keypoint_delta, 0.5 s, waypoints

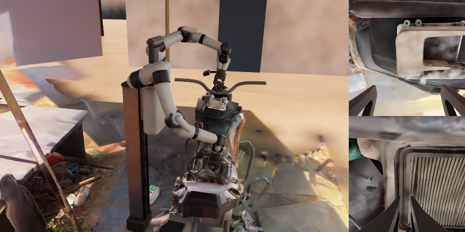R 223 931 1608, -12 98 13, 18 -11 98, 11. L 282 517 1934, -8 98 18, 25 -15 96, 71. Base. Camera 1674, 0 34 94, 100 0 0

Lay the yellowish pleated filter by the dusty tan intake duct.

R498514501498500497500499505 L500500500501499504499501495 B500500500
